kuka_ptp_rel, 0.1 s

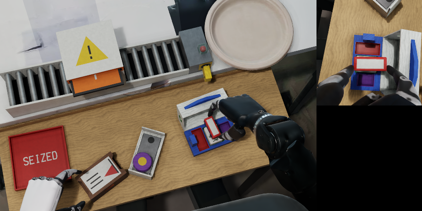R joints -26 -17 12 -14 -62 25 64, 415 -109 17, -7 40 -91, 96 26 4, 48, tips -16 77 179, -17 143 189, -23 86 125, -40 84 125, -57 84 117. L joints -15 65 -58 -22 7 9 31, 319 211 49, 21 -79 -58, 90 -7 42, 61, tips 21 84 170, 21 163 175, 26 105 118, 46 107 114, 62 108 107. Camera 123 74 1121, 31 -5 -95, -17 -99 0

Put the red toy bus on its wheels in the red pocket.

R: PTP_REL {A1 0.25, A2 0.80, A3 -0.49, A4 0.40, A5 -0.36, A6 -0.79, A7 -0.27}
R: GRIP(0.0)
L: GRIP(66.0)
